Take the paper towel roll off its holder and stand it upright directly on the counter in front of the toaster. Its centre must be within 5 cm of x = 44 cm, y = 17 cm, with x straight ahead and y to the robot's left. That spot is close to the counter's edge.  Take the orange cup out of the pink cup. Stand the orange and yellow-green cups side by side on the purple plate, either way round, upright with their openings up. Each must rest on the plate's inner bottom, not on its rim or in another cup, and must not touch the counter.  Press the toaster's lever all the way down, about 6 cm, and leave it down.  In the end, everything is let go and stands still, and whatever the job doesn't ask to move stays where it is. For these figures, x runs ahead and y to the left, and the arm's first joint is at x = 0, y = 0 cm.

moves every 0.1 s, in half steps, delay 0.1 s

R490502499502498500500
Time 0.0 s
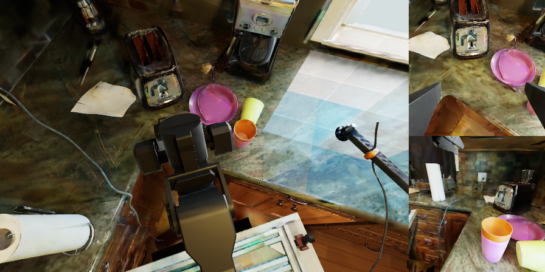C566 R490614303479563575596500527086

R465504495504488501500
R427508486508476503500
R397512472513468504500
R368518454515458508500
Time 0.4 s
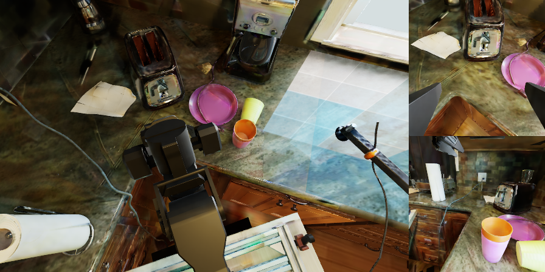C566 R480615301470560574592500538086

R353520432516450510500
R348520411518446512500
R352522388518444514500
R366524370514444516500
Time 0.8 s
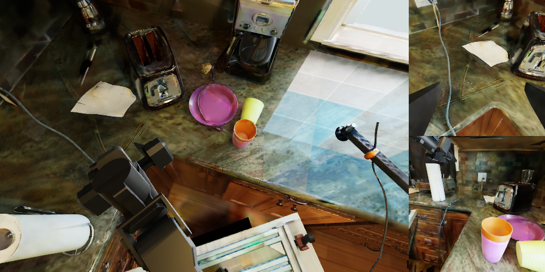C566 R451619286441548565574500567086

R384520357513444518500
R406520354510448517500
R430516363510454517500
R453512382506462515500
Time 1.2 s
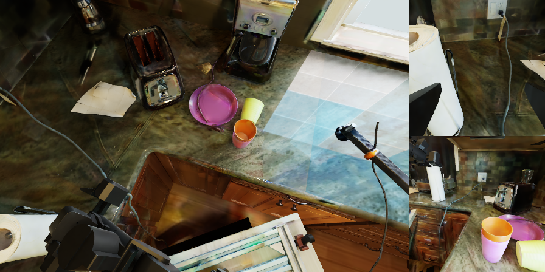C566 R429624258416535541544500590086

R471510409504472512500
R486506445503484506500
R495504479502494502500
hold
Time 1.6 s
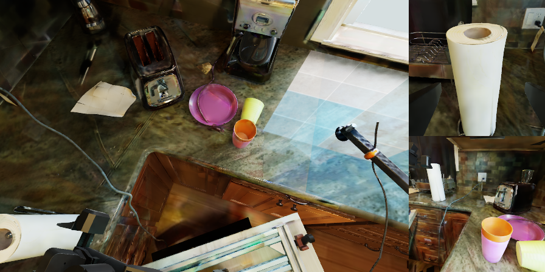C566 R423625242408528527527499596086

hold
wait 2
R490506501501498504500
R479510505501498506500
R475514508501500508500
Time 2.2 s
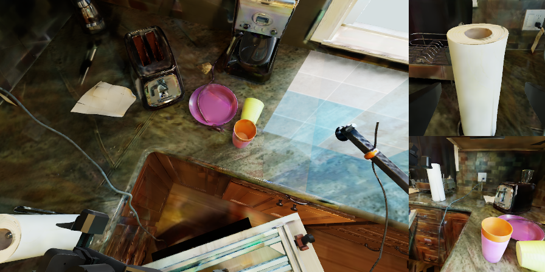C566 R422626242407526527527499596086

R475512506503500508500
R476512503503500508500
R477508505
R479506505501500504500
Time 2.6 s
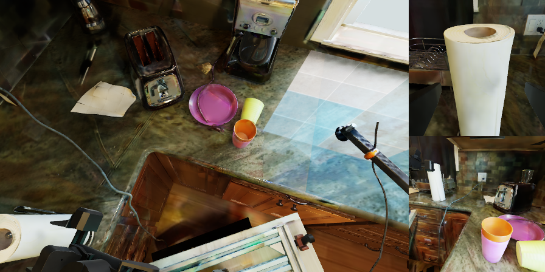C566 R417628243406521526527499596086

R480504505
R482504505501500504500
R484504504
R484504504
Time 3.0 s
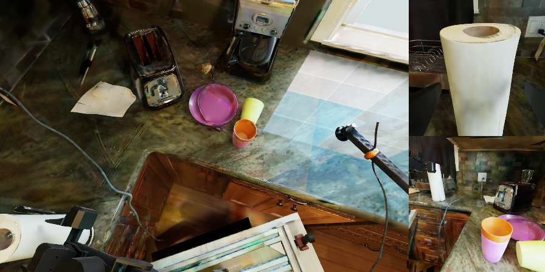C566 R413630244405519527527499596086

R486502504
R488500504500500502500
R492502501
R492502501
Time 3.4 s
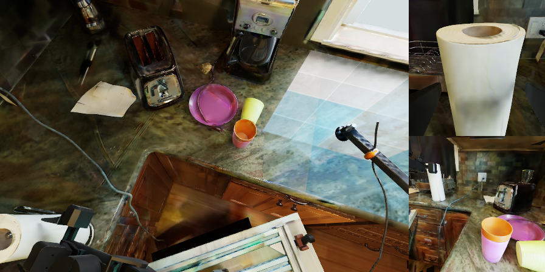C566 R411630245405518527527499596086

R492500503
R490498503
R490498503
R490500503
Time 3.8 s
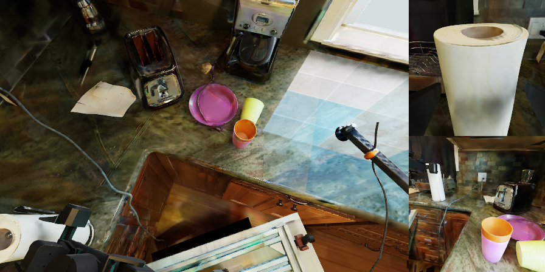C566 R409630245405518527527499596086

R490500503
R490498501
R490498501
R490498503
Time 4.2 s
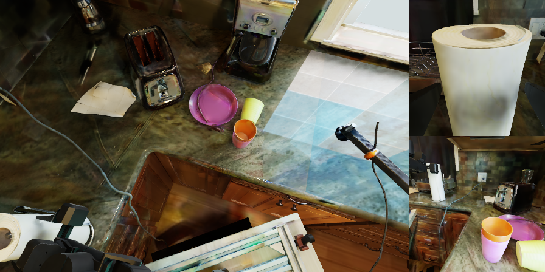C566 R407630246405518527527499596086

R490500503
R492500501
R496500501
hold
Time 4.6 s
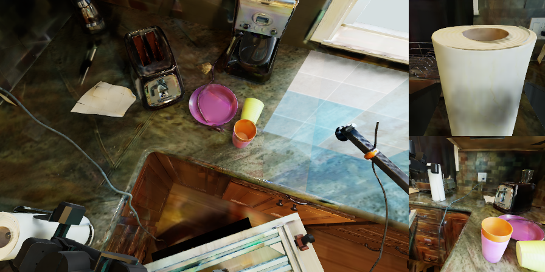C566 R406630246405518527527499596086

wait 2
R500498500500500502492
R498498500500500502492
R500500500500500500485
R500500502500500500485
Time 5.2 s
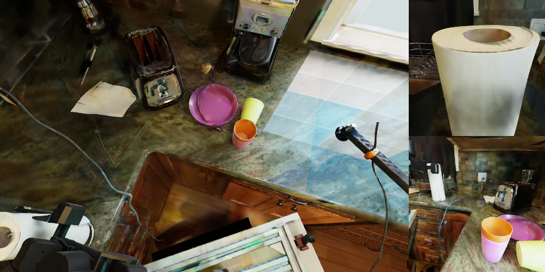C566 R405630246405518526527499596079

R500498500500500500485
R500500500500500500485
R500500500500500500492
R500500500500500500492
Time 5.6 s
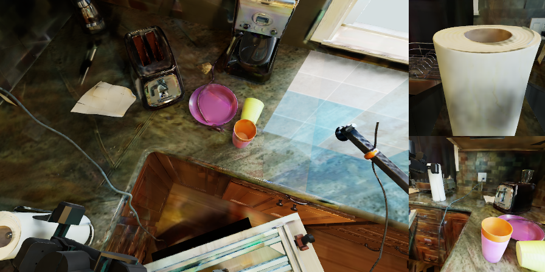C566 R406630246405518527527499596076

R500488500500500500492
R500476500
R500470500
R500466500
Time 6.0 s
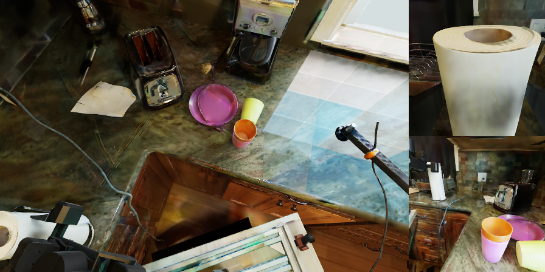C566 R405628246405518527527499596076

R500468500
R500474500
R500476500
R500472500
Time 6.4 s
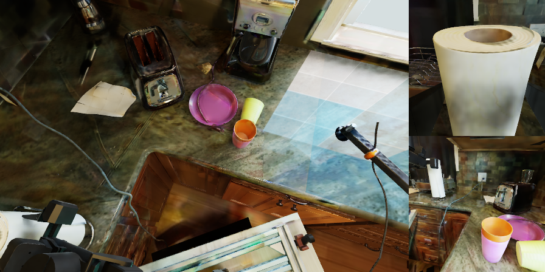C566 R405622246405518527527499596076

R502466500
R502468500
R500468500
R500468500
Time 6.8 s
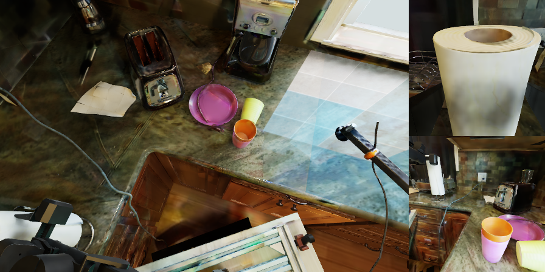C566 R406617246405518527527499596076

R500468500
R500474500
R500474500
R502470500
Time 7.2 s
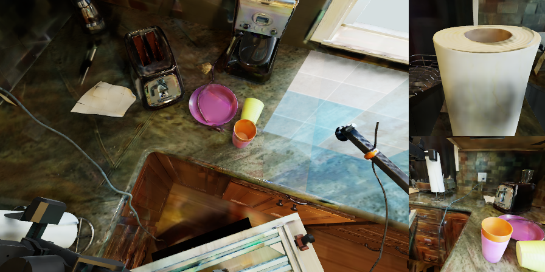C566 R405611246405518527527499596076

R502466500
R500468500
R500468500
R500468500
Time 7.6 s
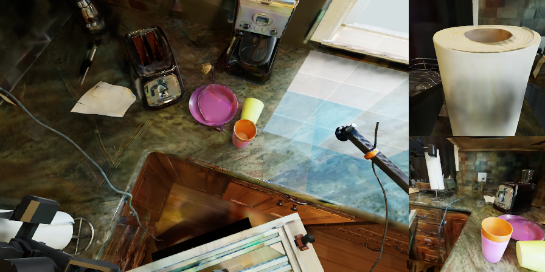C566 R406605246405518527527499596076

R500470500
R500474500
R500474500
R500470500
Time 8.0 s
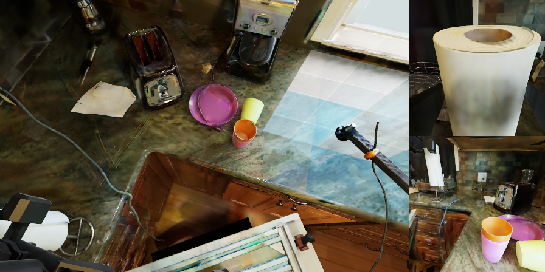C566 R406599246405518527527499596076

R502468500
R500470500
R500470500
R500468500
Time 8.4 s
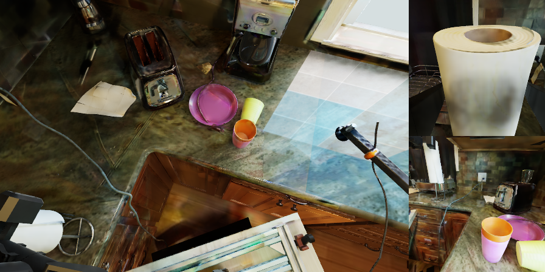C566 R406594246405518527527499596076

R500468500
R500474500
R500474500
R502470500
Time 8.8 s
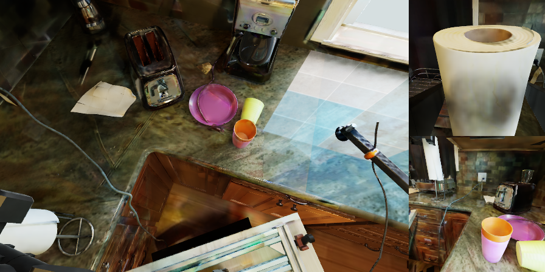C566 R406588246405518527527499596076

R502470500
R500472500
R498470500
R500470500
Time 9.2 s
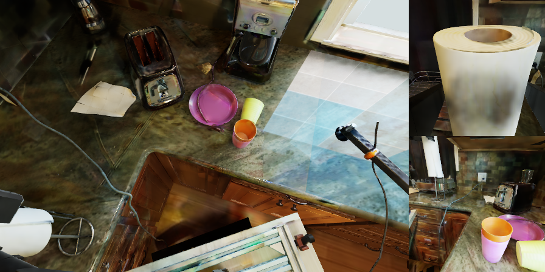C566 R406582246405518527527499596076

R502468500
R500474500
R500474500
R500472500
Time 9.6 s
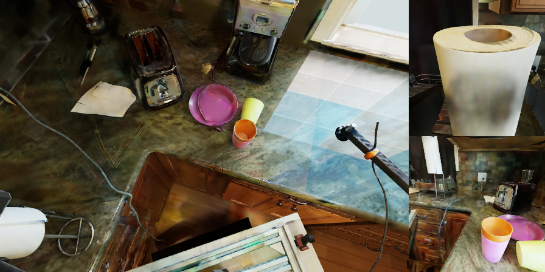C566 R406576246405518527527499596076

R500470500
R500470500
R500470500
R502468500
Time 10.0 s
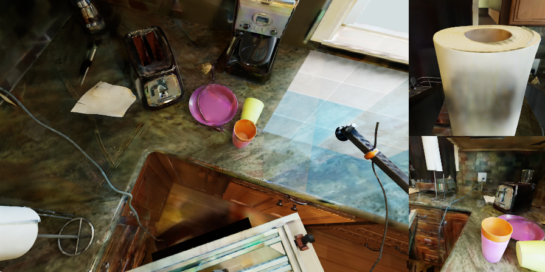C566 R406571246405518527527499596076

R500468500
R500476500
R500476500
R500474500
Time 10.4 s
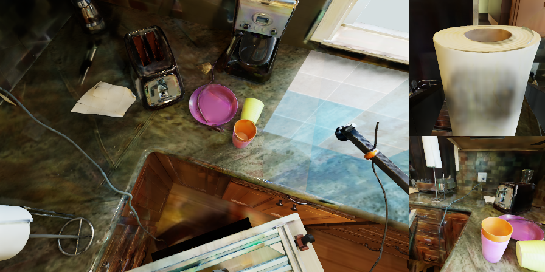C566 R406565246405518527527499596076

R502468500
R500468500
R500482500
R500494500
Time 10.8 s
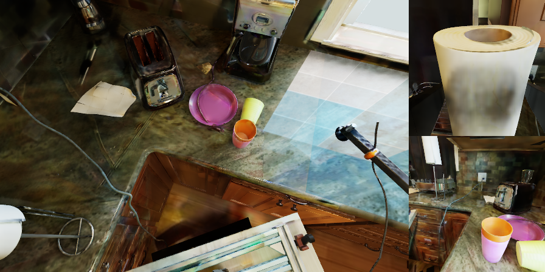C566 R406560246405518527527499596076

hold
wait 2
R508500527500506500490
R527500587500522502490
R545500633500536502490
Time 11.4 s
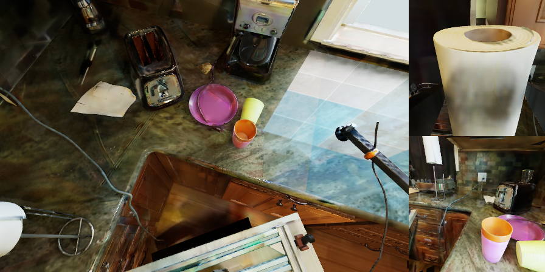C566 R407559250406518530530499595076

R545500615500532500490
R524498553500516500490
R504500512
hold
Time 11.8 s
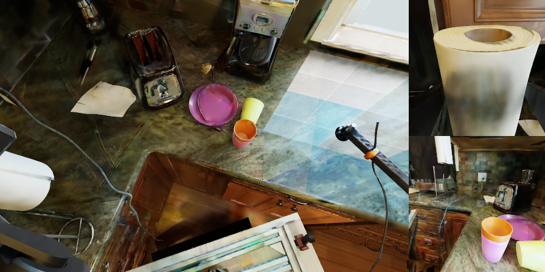C566 R414559268413517545546499589075

hold
hold
R498504502
R495514511
R494524525500504500490
